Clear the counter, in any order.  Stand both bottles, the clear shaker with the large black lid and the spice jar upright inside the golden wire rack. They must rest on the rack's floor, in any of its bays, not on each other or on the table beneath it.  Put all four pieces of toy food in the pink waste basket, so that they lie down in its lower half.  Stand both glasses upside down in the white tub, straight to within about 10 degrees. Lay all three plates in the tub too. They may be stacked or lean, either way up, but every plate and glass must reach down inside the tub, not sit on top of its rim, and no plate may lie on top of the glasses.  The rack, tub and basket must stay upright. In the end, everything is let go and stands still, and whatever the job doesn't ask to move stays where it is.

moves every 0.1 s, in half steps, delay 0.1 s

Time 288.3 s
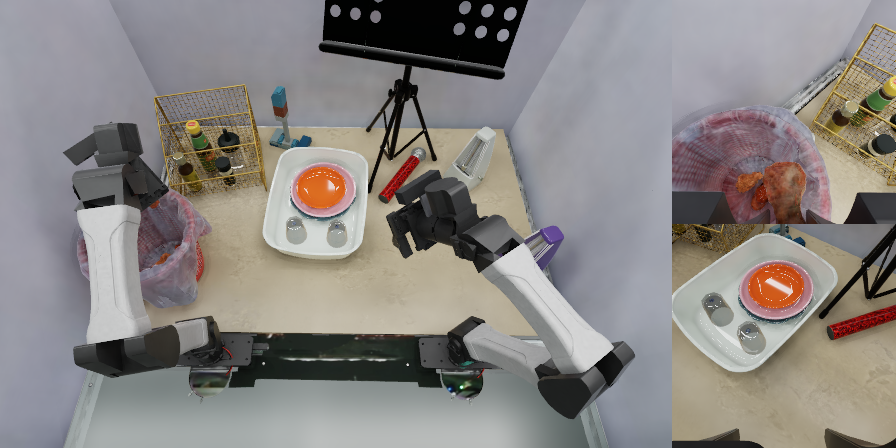C561 R539683343460571558582500557074 L400663353454572552570493571029

L452540461486512503490
L452552465486512501490
L469580476482514497490
L485600491477514491490
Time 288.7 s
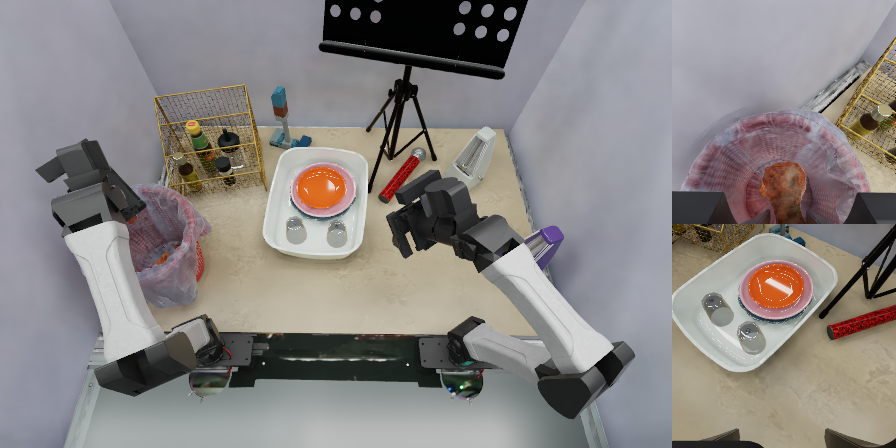C561 R539683343460571558582500557074 L388666344450571550569496572029

L500594500477514489490
L500596502479510489490
L496600502479506489490
L498608498477504487490
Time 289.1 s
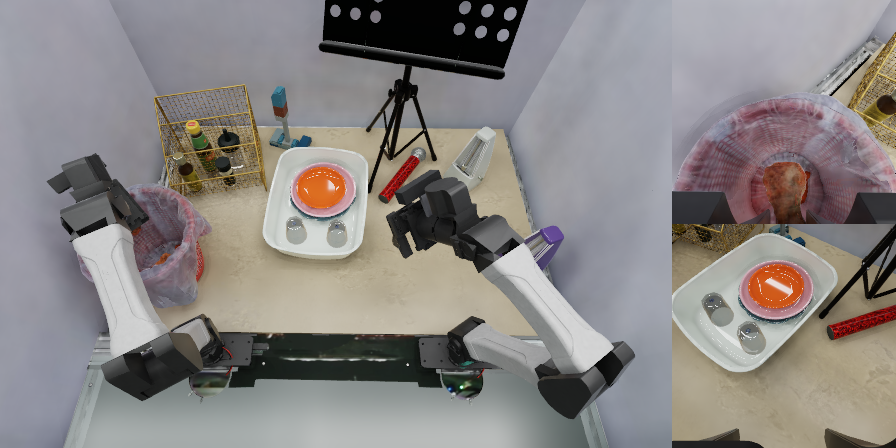C561 R539683343460571558582500557074 L387678343455576547572499570029

L498612496477504487490
L498614496479504489490
L500616494477502487490
L500618492477502489490
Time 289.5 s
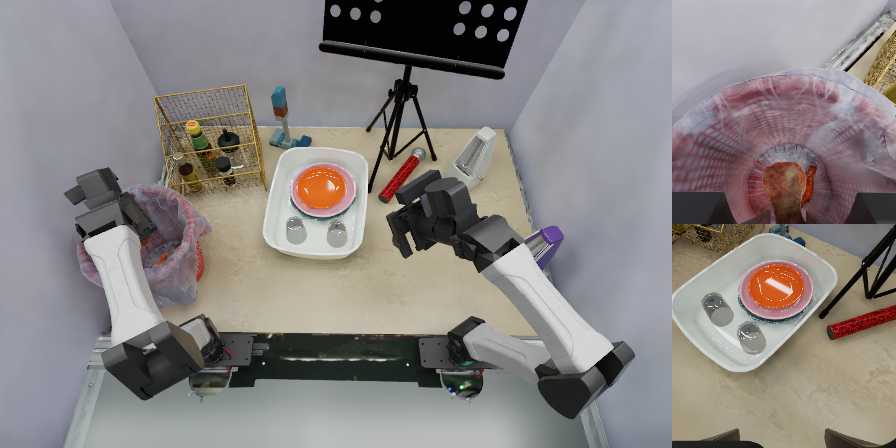C561 R539683343460571558582500557074 L386689344457579544572500570029

L500618492481502491490
L501618486481502491490
L503614484479502491490
L503604484481502491490
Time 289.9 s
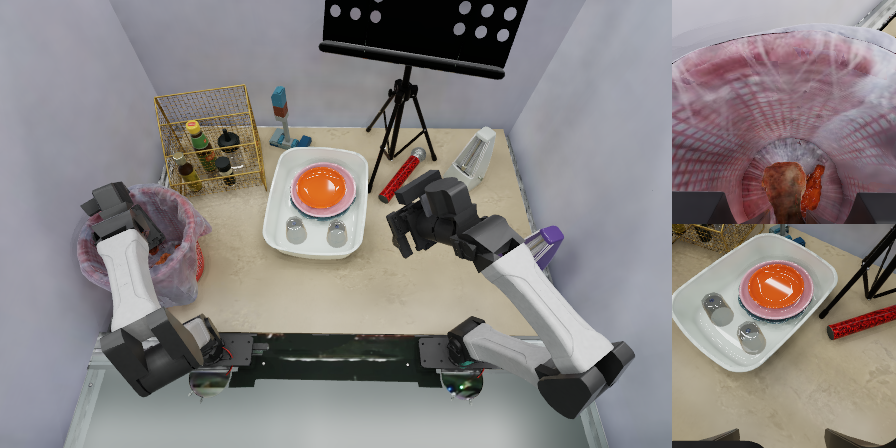C561 R539683343460571558582500557074 L385703344459582540572502570029

L503592484481502491490
L505582482484502493490
L505564484486504493490
L507558482486504493490
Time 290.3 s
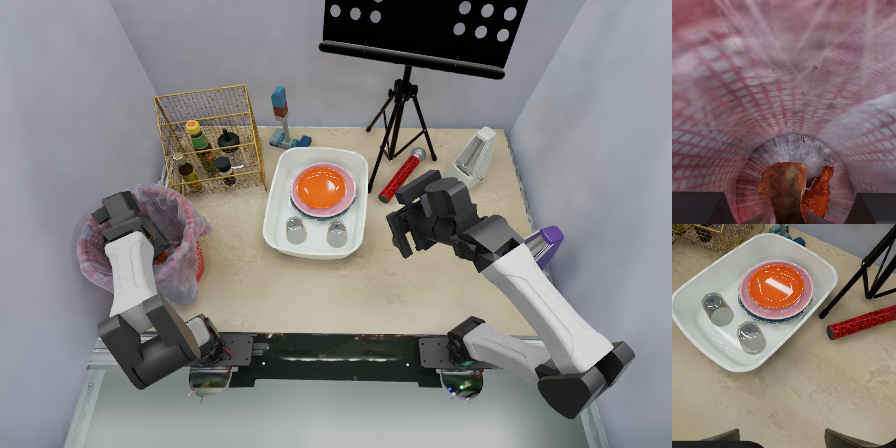C561 R539683343460571558582500557074 L385714344460584537572503570029

L507556486488502493490
L507558486486502493490
L509558481486502493490
L509556481488502493490
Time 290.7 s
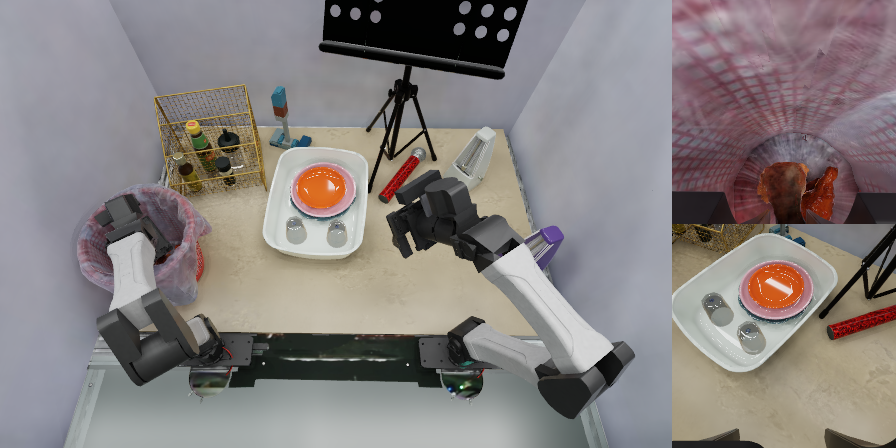C561 R539683343460571558582500557074 L384718344461585536572504569029

L509556481488502493490
L509556481486502493490
L509550481486502493490
L509544481488502495490
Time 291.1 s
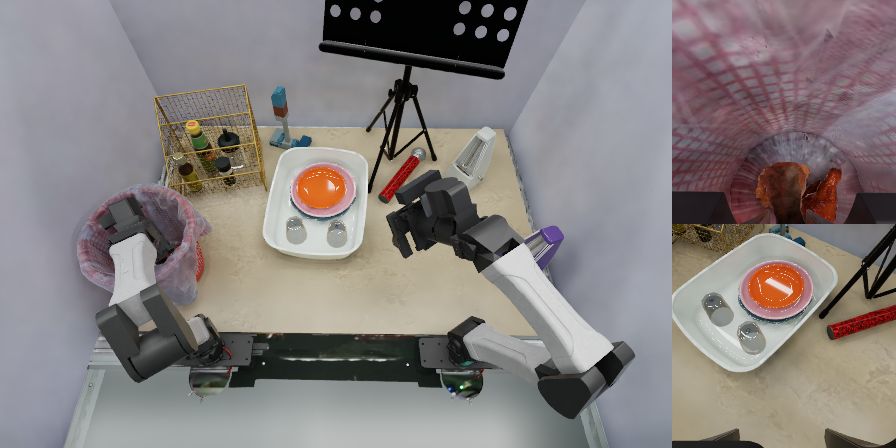C561 R539683343460571558582500557074 L384721343461585535572504570029

L509538483490502495490
L509536483490504495490
L511536483488504495490
L509534483488502495490
